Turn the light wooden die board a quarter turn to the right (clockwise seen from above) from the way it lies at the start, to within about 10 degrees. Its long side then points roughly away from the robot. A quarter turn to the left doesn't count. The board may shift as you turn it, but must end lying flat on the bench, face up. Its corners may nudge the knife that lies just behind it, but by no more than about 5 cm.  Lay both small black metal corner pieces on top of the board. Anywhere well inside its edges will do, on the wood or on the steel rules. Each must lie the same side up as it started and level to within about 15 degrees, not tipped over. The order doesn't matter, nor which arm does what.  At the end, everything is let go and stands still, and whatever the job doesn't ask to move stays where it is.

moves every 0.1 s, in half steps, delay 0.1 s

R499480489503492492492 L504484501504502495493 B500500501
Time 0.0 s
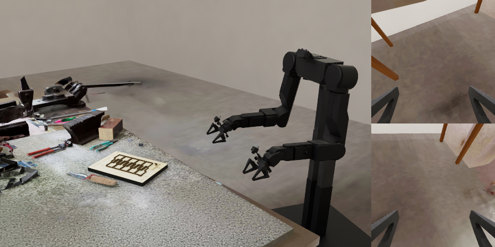C521 R540733788417554483469482593100e648708831 L580730660422553467469513594099e695708690

R504460476505484485492 L508468501507504492493
R491408459509474484477 L511422497509506492479
R482376439511466480482 L518398489513508487484
R479366423510464482473 L520380484512508489475
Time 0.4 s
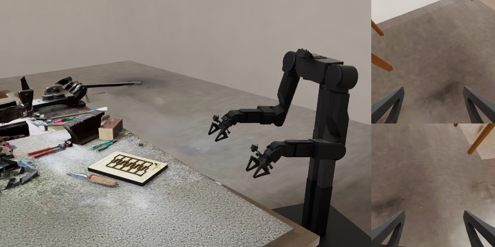C521 R542724780435572474450486585071e639705831 L585724664430568479476505597075e694707687

R483380418511464480483 L520380484510508489483
R492402411510462476474 L528392491513510487473
R491414406511464472484 L532400492513510485483
R490428398512464470473 L537410491514508484473
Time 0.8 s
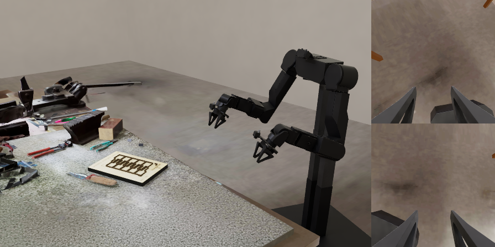C521 R541702764459585466427491568035e616693827 L592706665441580496484493598039e691702675

R493438382510462470483e342362500 L538414494513508485482e518410344
R496452380516462470474e337326502 L544424494514508484476e546358286
R484464415532466473484 L569440477497516472486
R477470404526470473500 L561444495506514477489
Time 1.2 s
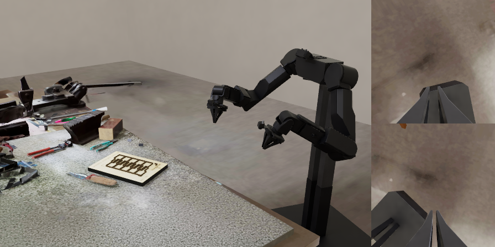C521 R542688739490593463411508544000e590668818 L602692663454588511486481597001e694684651

R492478379520468471500 L554454520517516480500e523384413
R499496396517476474500e460386375 L548470508508512484500
R487500430516488484500 L538476487499506489500
R487512477511498491500 L515488505503504497500e508468482
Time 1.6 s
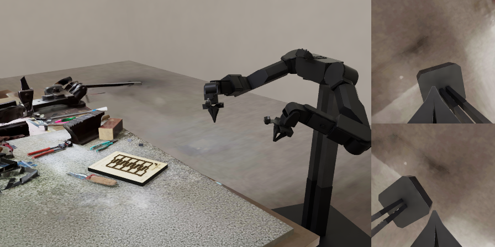C521 R542682716512595471405519525000e578645800 L611685666467591526491470595000e699666635

R491518501506504494500 L504494499e504478489
R496514511 L503496497
R497510508 L502496501
R497508508
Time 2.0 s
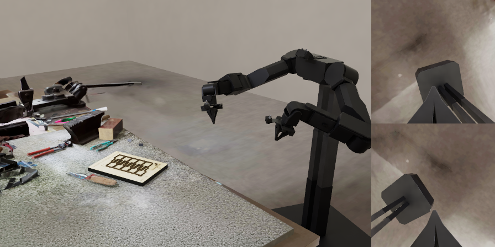C521 R541683715513595472406521526000e578642795 L612685666467591525491470595000e700663634

R497508508
R498506506
R499504504
R499504504
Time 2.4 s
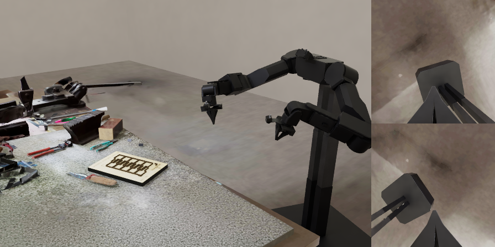C521 R541684716514595473406521527000e578642795 L612685666467591525492471595000e700663634

hold
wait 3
B504502499
B509504498
B514506498
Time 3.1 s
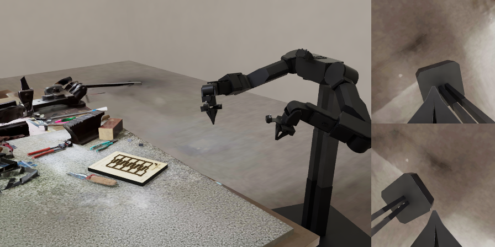C521 R541684716514595473406521527000e578642795 L612685666467591525492471595000e700662633

B517508497
B518509497
B519509497
B519509497
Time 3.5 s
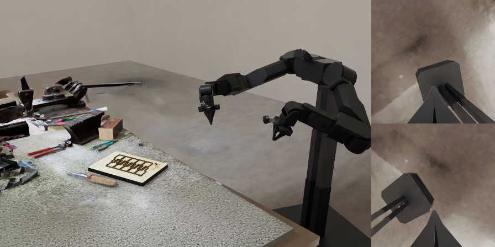C521 R537684715514595473406521527000e575642793 L608685664467591525492471595000e696662631

B519508497
B519508497
B519508497
B518508497
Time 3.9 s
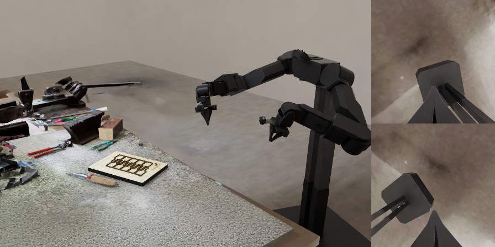C521 R533684712513595473406521528000e571642790 L603685661467591525493471595000e691662627

B518509497
B518509497
B519509497
B519509497
